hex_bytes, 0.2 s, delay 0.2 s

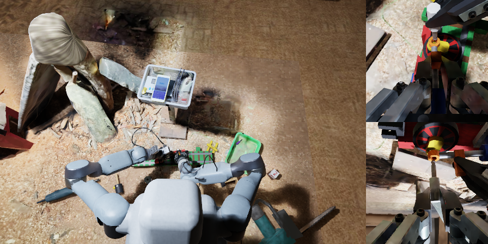R -33 1391 391, -23 67 71, -95 1 -32, 12. L -64 1424 379, 68 70 22, 32 -2 -95, 11. Camera 1568, 0 92 40, 100 0 0

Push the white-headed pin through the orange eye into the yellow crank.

80C80180E800800800FFF800800800800800800FFF
